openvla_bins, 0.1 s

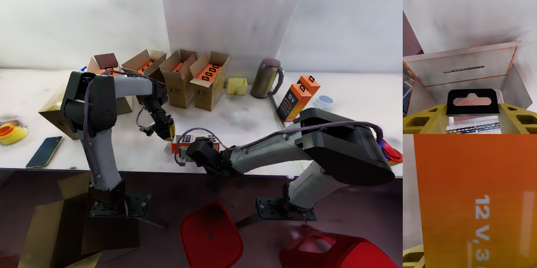R -10 56 610, -28 -30 91, 0 -95 -31, 49. L -139 12 628, 42 83 37, 3 -42 91, 42. Camera 579, 0 -62 -78

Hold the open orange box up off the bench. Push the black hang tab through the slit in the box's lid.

128 128 127 128 128 128 11 129 131 129 130 129 125 94
